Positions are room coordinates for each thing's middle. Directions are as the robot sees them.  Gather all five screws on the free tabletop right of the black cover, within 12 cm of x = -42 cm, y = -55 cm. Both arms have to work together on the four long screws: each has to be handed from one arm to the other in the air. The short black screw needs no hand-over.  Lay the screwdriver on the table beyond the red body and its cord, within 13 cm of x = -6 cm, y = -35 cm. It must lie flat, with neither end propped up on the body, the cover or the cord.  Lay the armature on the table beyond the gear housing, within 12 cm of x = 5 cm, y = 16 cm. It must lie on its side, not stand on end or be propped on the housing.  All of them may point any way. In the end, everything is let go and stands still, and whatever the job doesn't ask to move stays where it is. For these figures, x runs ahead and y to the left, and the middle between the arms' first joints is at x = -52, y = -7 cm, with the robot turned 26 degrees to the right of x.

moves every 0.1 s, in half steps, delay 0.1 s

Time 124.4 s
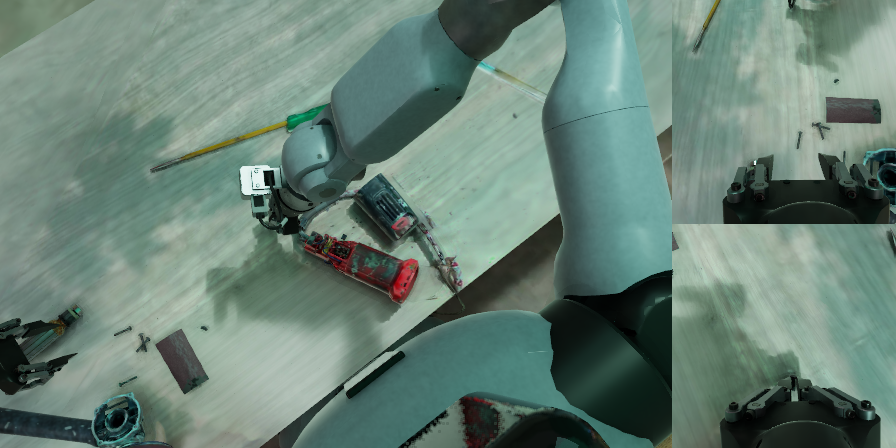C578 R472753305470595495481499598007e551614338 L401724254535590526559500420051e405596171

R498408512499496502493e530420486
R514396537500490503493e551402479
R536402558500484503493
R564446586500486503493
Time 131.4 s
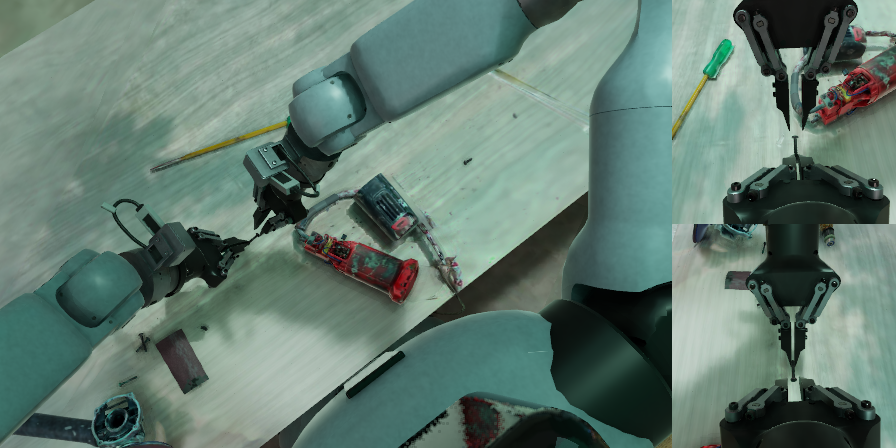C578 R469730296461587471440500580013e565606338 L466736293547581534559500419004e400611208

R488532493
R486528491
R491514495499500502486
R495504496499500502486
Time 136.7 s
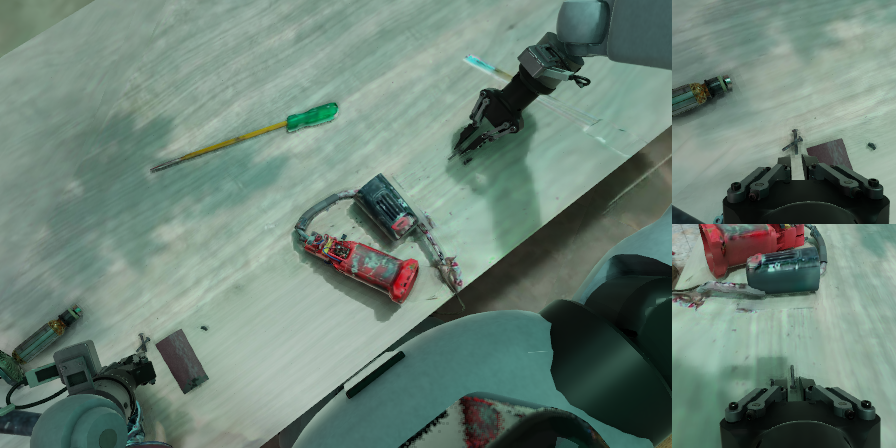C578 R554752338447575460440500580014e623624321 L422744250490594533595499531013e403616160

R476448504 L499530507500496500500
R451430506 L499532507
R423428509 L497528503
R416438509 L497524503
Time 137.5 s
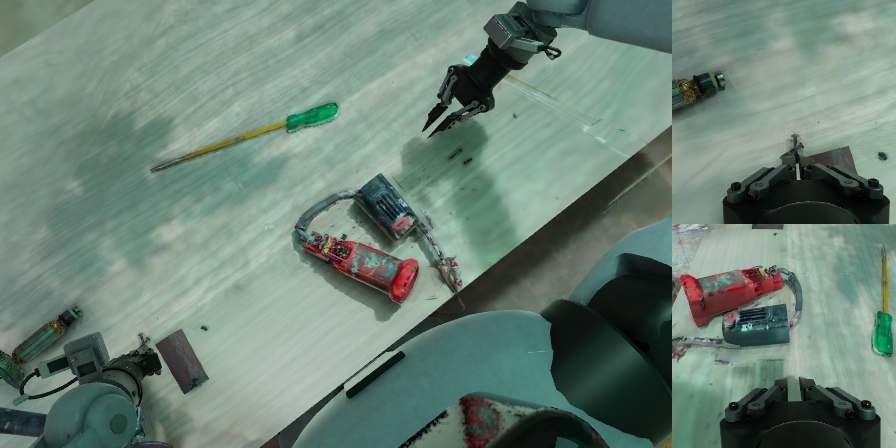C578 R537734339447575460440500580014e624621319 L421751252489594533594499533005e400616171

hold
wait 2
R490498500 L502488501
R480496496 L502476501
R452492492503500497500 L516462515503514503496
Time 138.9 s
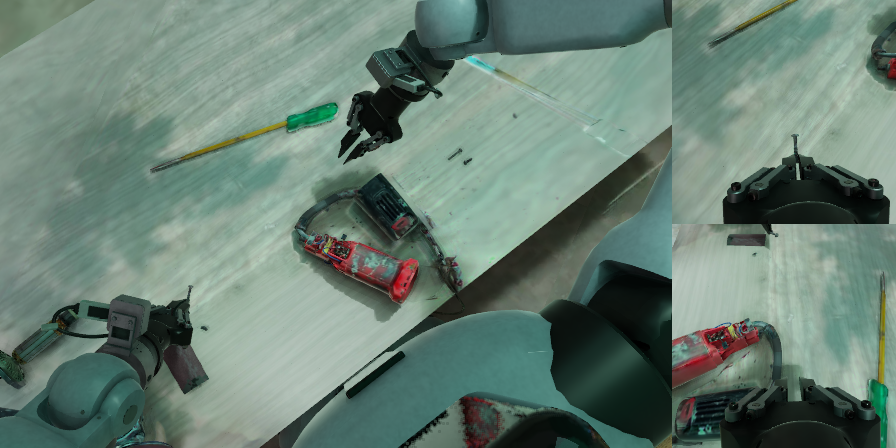C578 R500729324454583467441500581014e603612331 L443738272514588545596499472005e399609182

R413492411505496494500 L558490565511552496496
R414496412505498494500e414504526 L556494564511552496496
R414498412504498493500e407510525 L558496565511552496496
R423502424 L550496559508544496496e506510572
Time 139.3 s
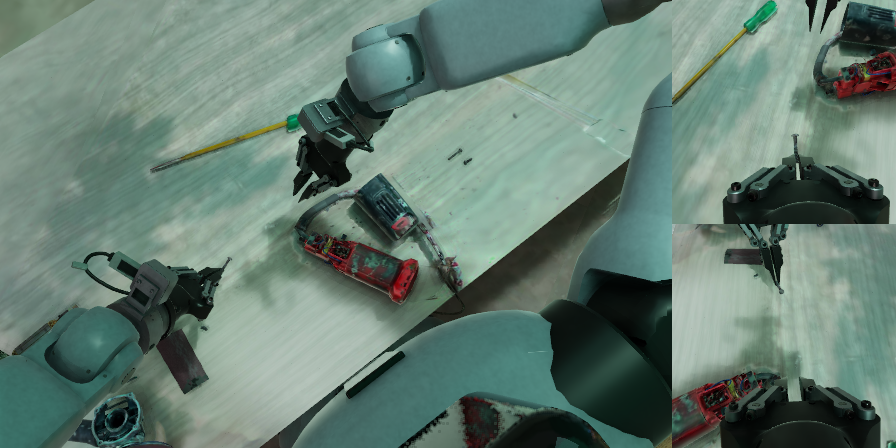C578 R483728307459586470441500581014e586610337 L457736284534584542578499438005e400606198

R433506440 L541496551507538495496e506514562
R456508462 L529498537504526495496
R469506478 L515500525503516500496
R488504493 L505500512503506500496
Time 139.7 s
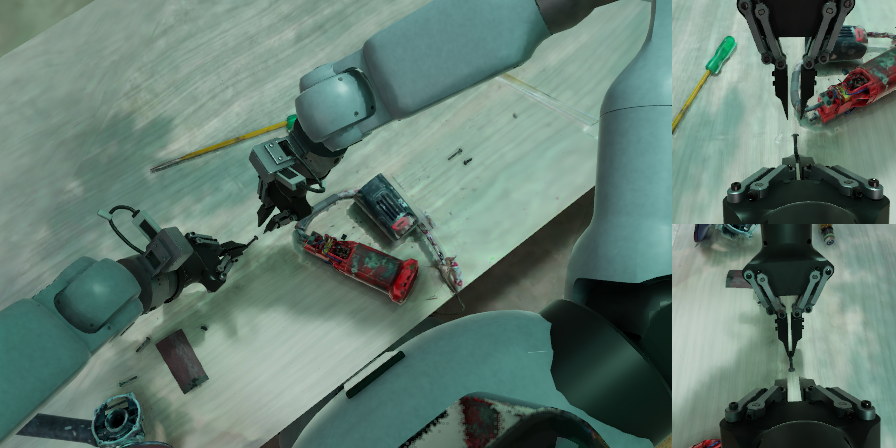C578 R471729297460587470440500580014e572612339 L465735292546581535561499421005e401607209

Re488492498 L501500506
Re493490499
hold
hold
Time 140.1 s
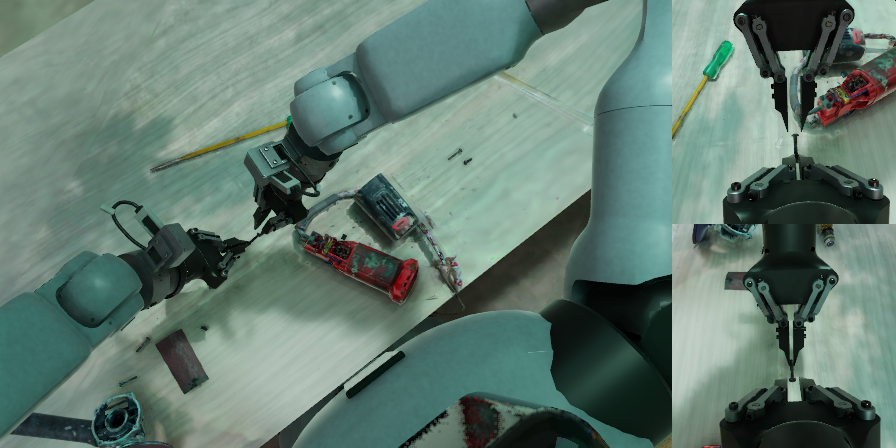C578 R470729296461587470440500580014e570612340 L466735293547581535560500420005e401608210

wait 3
R494512498
R491524495
R491530492
R491528492
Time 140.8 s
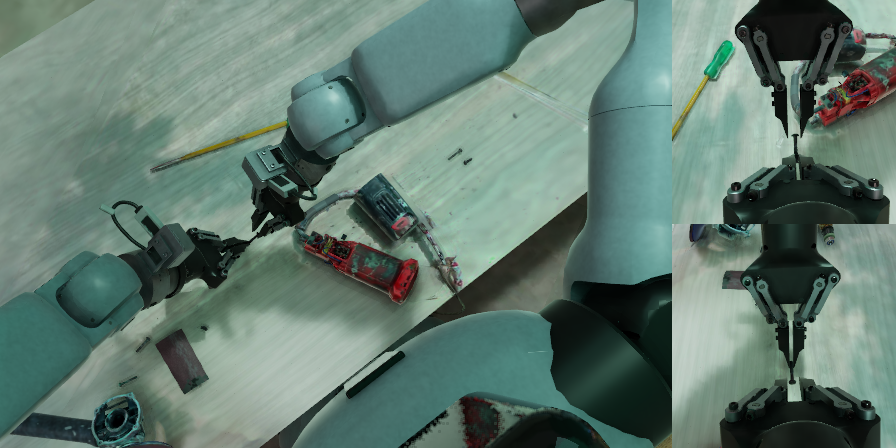C578 R468733295460587470440500580014e568614340 L466735293547581535560500420005e401608210

R495516496500500500486
R498504499500500500486
R499500502500500500493e494494498
R499500502500500500493
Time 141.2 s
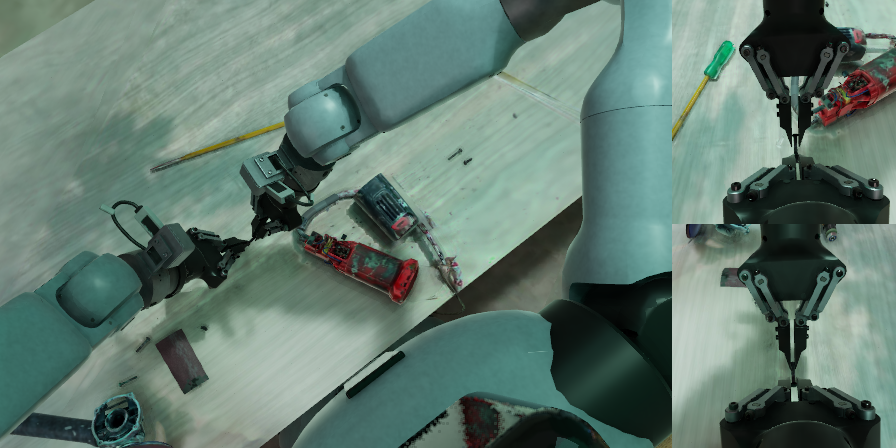C578 R468735295461587470440500580008e566615340 L466735293547581535560500420005e401608210

R499500502500500500493
hold
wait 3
L500500500500500500514
L500500500500500500509
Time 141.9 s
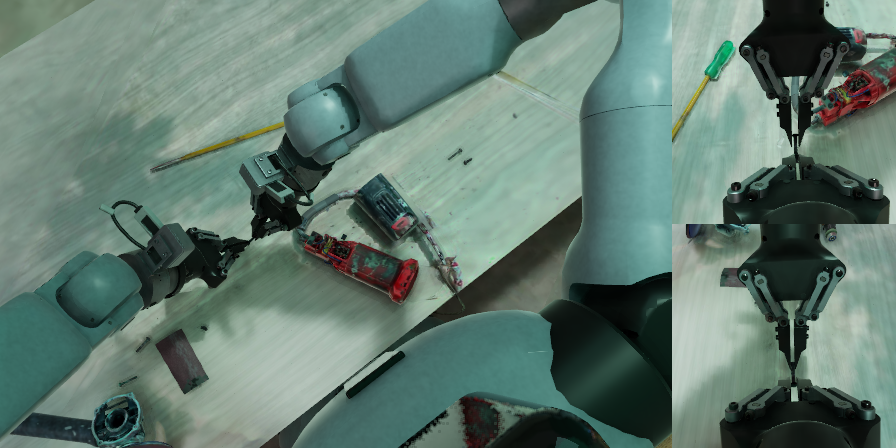C578 R467735295461587470440500580008e565614340 L466735293547581535560500420005e401608210

L501500498498500499506
hold
hold
hold
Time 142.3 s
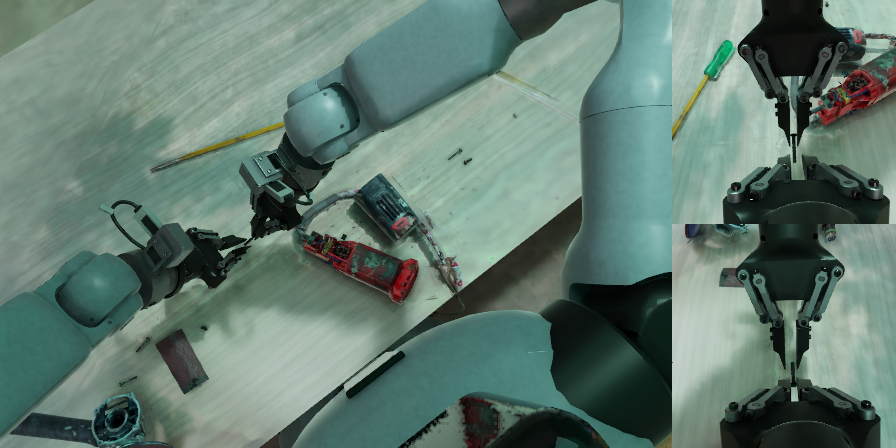C578 R467735295460587470440500580008e566614340 L466735293547581535560500420013e401608210

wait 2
R512498507 L497496497
R520498516 L494492495
R541496544 L480486486500500503500
R559496564500500503493 L473482476499498504500
R573500591499502504493 L458490463495496506500
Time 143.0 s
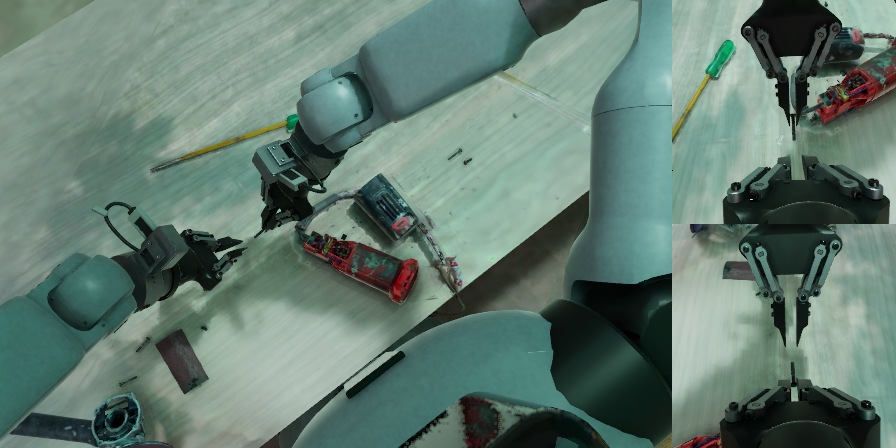C578 R473734300460587469439500579008e572613339 L464733292547581535560500420013e401606207

R579504603496502505493 L451500452494494508500
R580506614496504505493 L439508445494492508500
R581506615496504505493 L437508438494492508500
R589508609498502506493 L433508437492492509500
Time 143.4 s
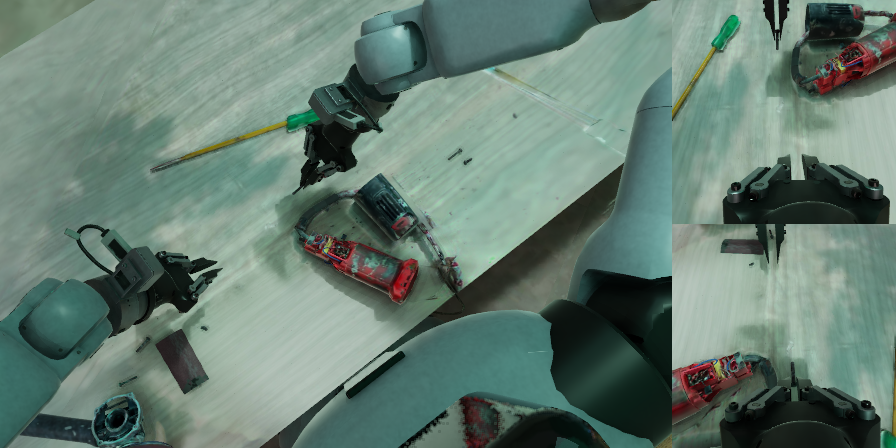C578 R491734321457583466439500579008e591613336 L451734280540585533564500423013e400603195

R596510604498502506493 L435506437492492509500e500500428
R607512587496504505493e578526474 L436506440492490509500e501504426
R614514578496504505493e578528471 L437506441492490506500
R624518550496504505493 L436506440492492506500
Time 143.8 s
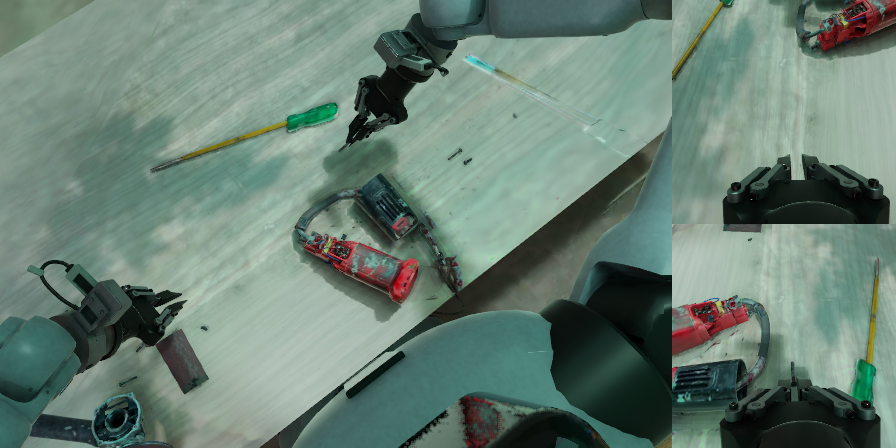C578 R508735337453581464438500579008e603616332 L439735270534589531568500427013e401603183

R630520534496504505493 L431508439492490509500
R634522514496502505493 L431508439492490509500
R632522509496502505493 L436506440491492508500
R614536503496502505493 L438512447492492506500e509514448
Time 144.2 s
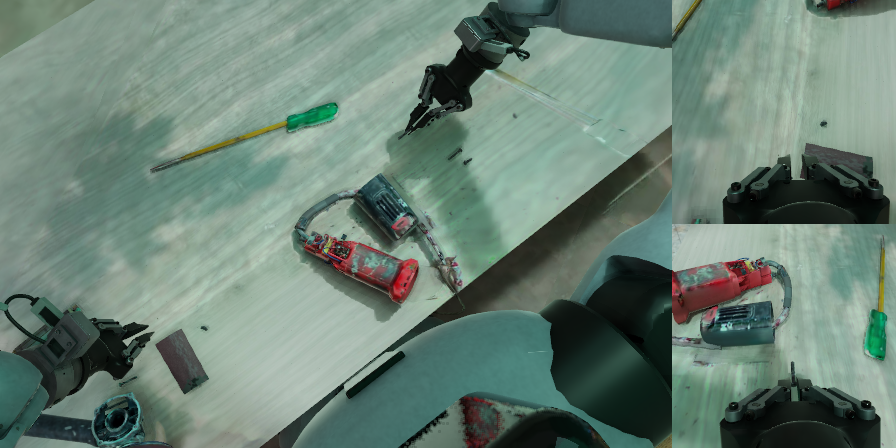C578 R534739342450577462439499579008e618621325 L427737257527592527572499430013e402603172

R597552504497502503493 L441518452494492508500e507518454
R564552501497502500493 L464530471496492505500
R540548502 L483538489
R514536501 L497532497
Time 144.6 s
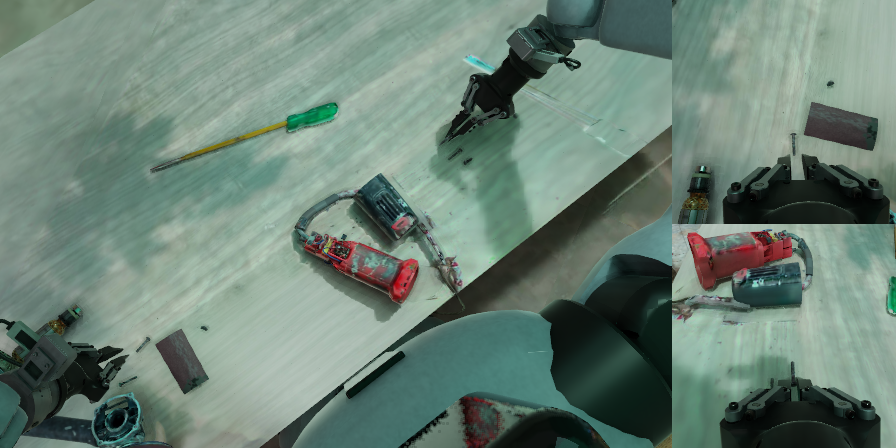C578 R550747342447575461439499580008e622624322 L417742249522594525575500434013e403605166

R508528499 L500520500
R506516499497500500514e497512503 L502508504
R506506499499500502506e504510498
R503502503
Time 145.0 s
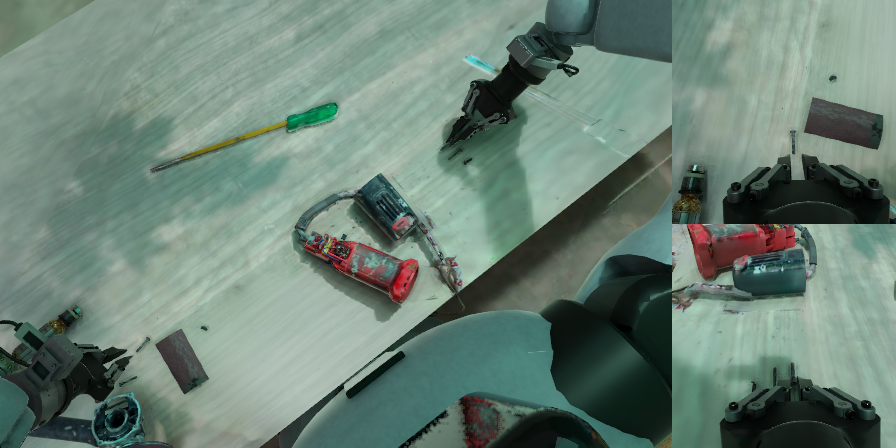C578 R551752342447575460439500579012e619626324 L417745249522594524575499434013e402606169

hold
hold
hold
hold
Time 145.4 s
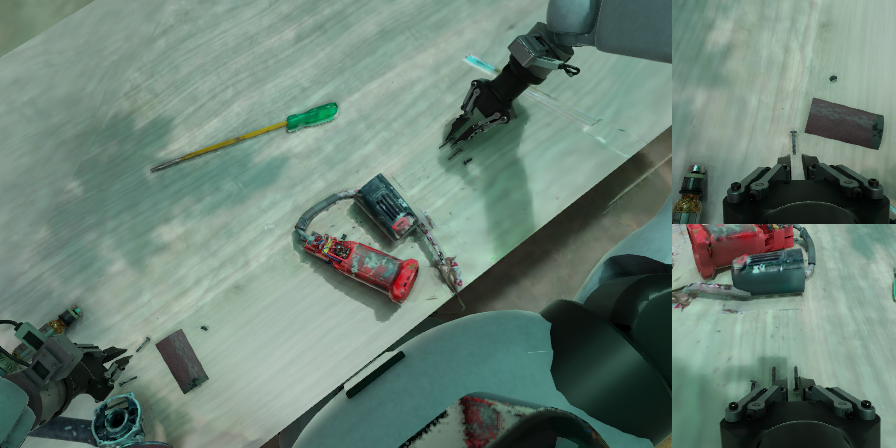C578 R551752342447575460439499580013e620626323 L417745249522594524575499434013e402607170

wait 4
R500492500 L500512503
R500482500 L503526505
R489462501 L506534505
R477446502 L509536508
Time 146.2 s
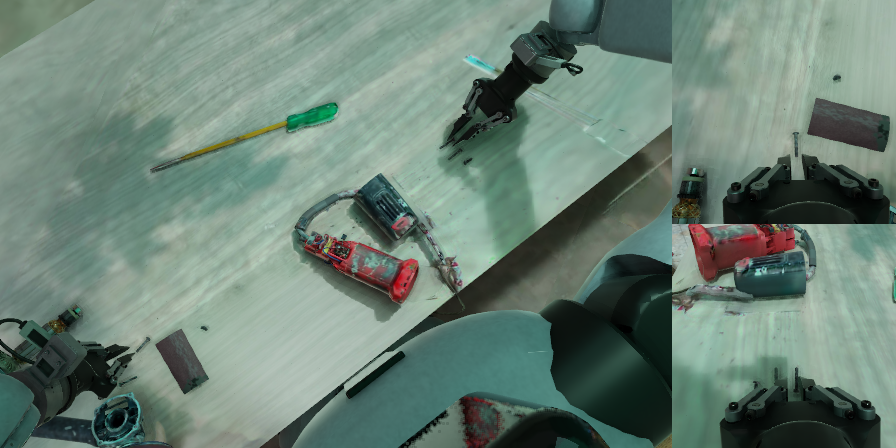C578 R551750342447575460440500580013e622626322 L418748251522594525575500434013e401608172

R448438504 L506526505
R428440503 L504518501
R425448500 L500512500
R435458501 L500508500
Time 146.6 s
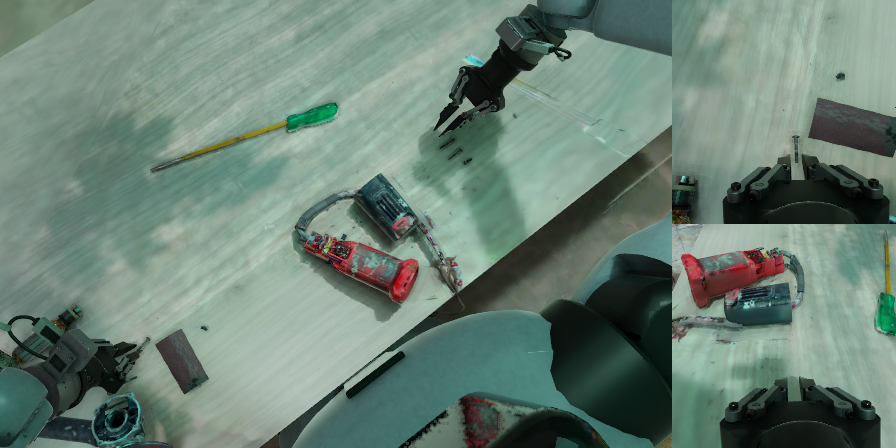C578 R542739342447575461440500580013e624624320 L419753252522594525575500434013e400610176

R457472499 L498506499499500502487
R472480500 L499504494497500500487
R487490500 L499504494497500500494
R492494501 L499504494
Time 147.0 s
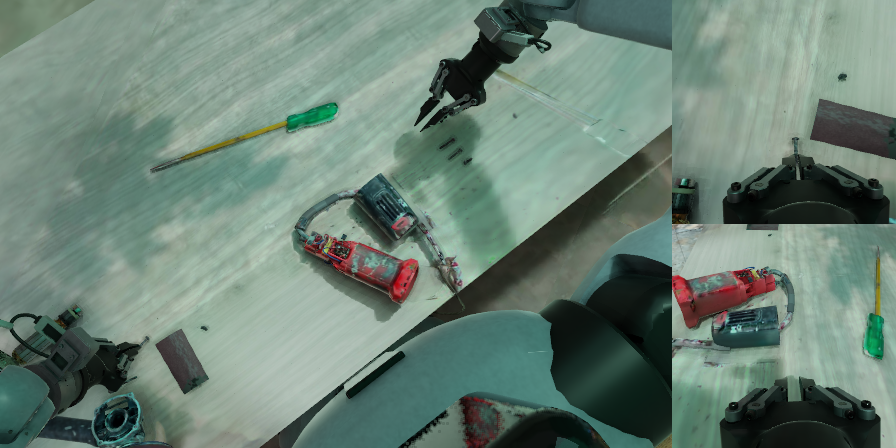C578 R534734342447575460440499580013e622622321 L419754252522594524575500434005e399610177

L499504494
L499502494
L499502494
L499502494
L499502494
L499502494
R487498497500500497500 L499492494
R475496495 L499482494
R441488483504500498500 L519462515504502498496
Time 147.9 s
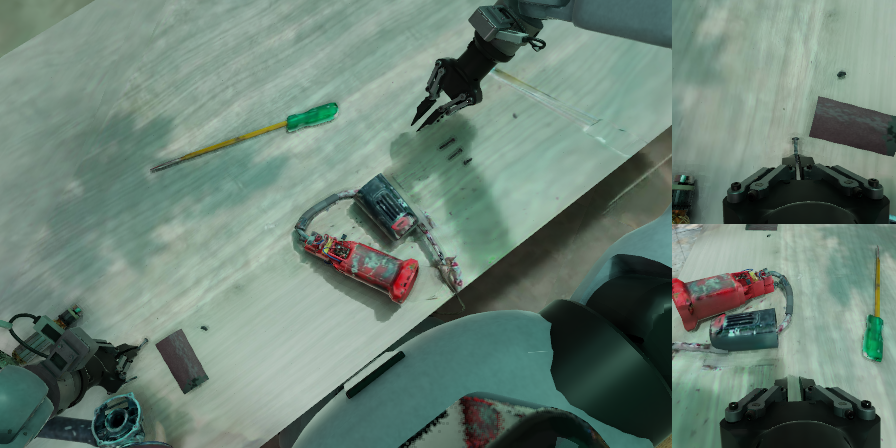C578 R532734342448575460440500580013e621621322 L418753251522595523575499434005e400609177

R419486475507500495500 L535448533505504497496
R396480451506498492500 L563448556509508492496
R387480436506498492500 L579454575513512490496
R391482416505496494500 L589460578512514489496
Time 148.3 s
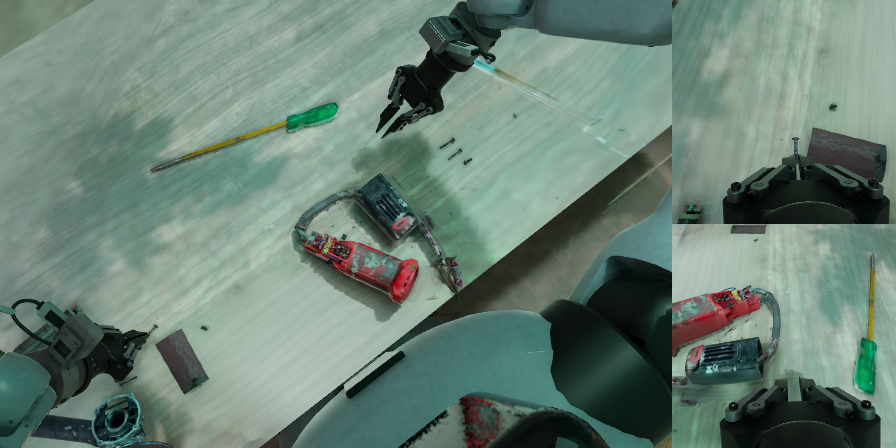C578 R515731336451580464441500581013e614618327 L426744259526593527573499432005e400607177

R398486409506496492500 L590466576512514489496
R404490403506496492500 L592472580512512489496e493514553
R405490399506496492500 L593480579510512488496e493522559
R409494397505498491500 L593484579510512488496
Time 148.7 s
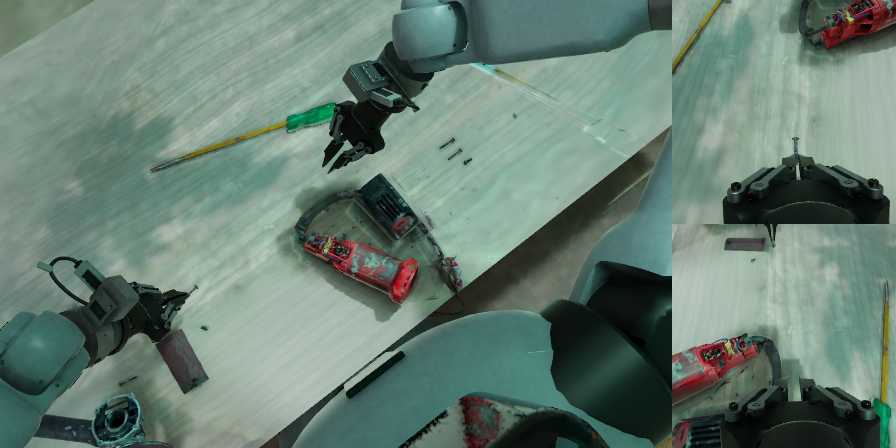C578 R494728319456584468441499580013e600614333 L444738274535588531567499426005e399608188

R407494398504498493500 L589488581512512489496
R414502412504496495500 L575490569510510490496
R423508427 L564492557508510491496
R448510453 L542494540505506494496
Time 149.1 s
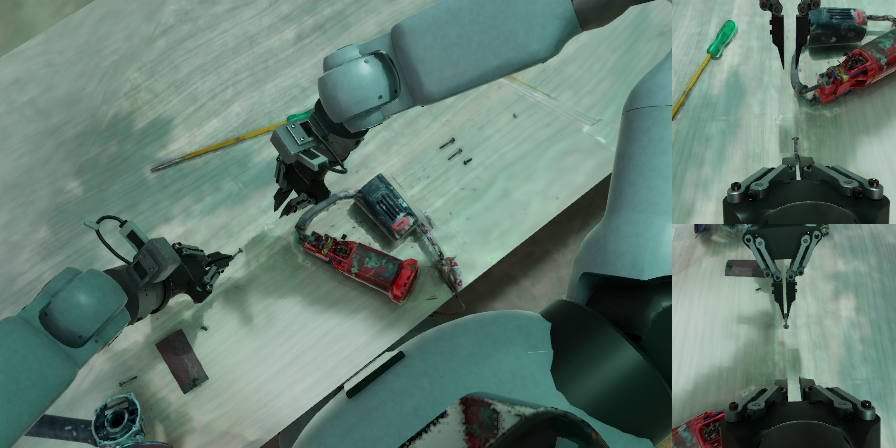C578 R476728301460587471440499580013e581613339 L461736289544583534561500421005e399611201

R466508472 L527496527504504495496
R484506492 L513496513
R494502498 L505496507
R500502503 L503498503
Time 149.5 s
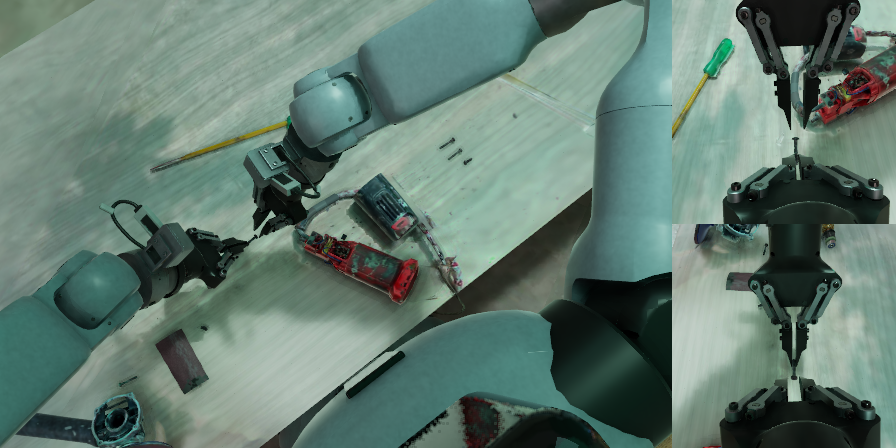C578 R470729296460587470439499579013e572615340 L465736293547581534560500420005e399613207

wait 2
L502496501
hold
R493516499
R487528494
R486532489
R486528489
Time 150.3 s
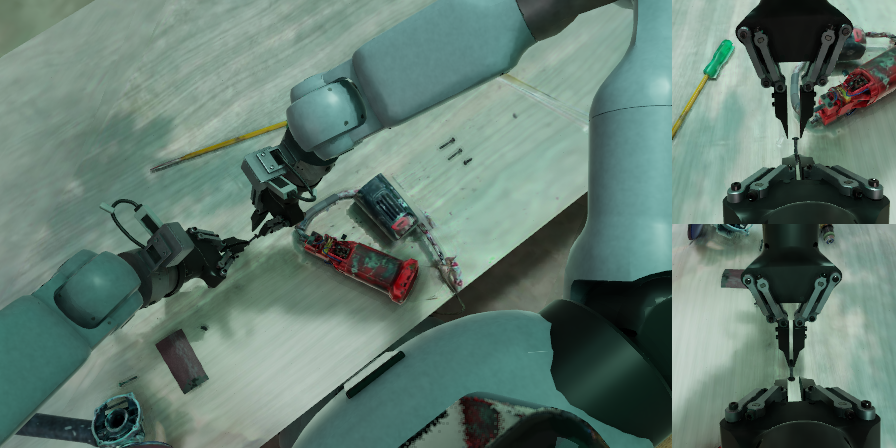C578 R468733295460587471440499580013e569617340 L466735293547581534559500420005e399613207

R491514492500500500486e474498500
R495504496500500500486e484490497
R497498500500498500493
R497498500500500500493
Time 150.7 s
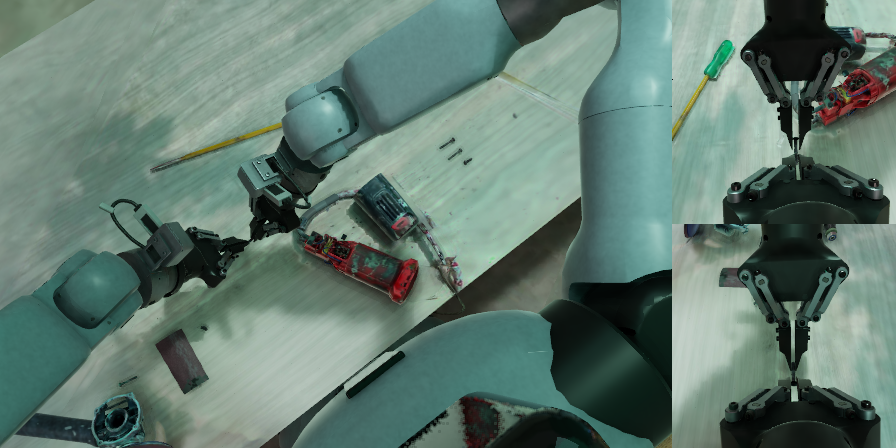C578 R467735294461587470440500580007e566617340 L466735293547581535559500420005e399612207

R497498500500500500493
hold
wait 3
L500500500500500500514
L500500500500500500509
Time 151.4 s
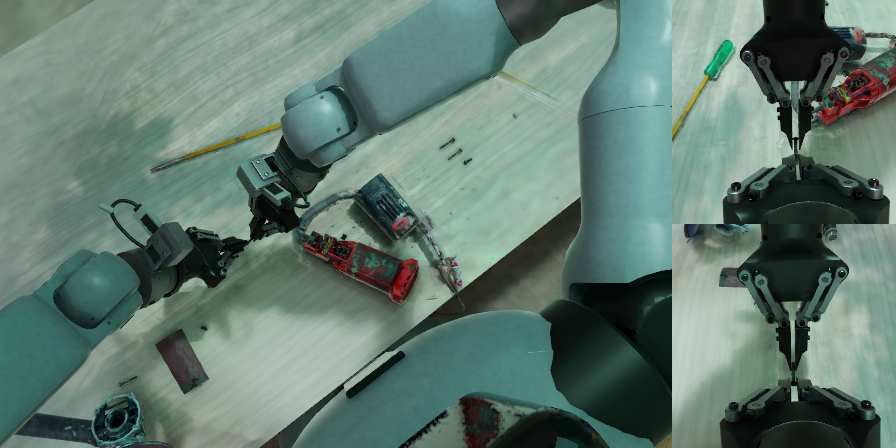C578 R467735294461587470440500580007e566617340 L466735293547581535559500420006e399612207

L500502500500500500506
L499502502
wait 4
R512500507 L497494497
R521498515 L492488494
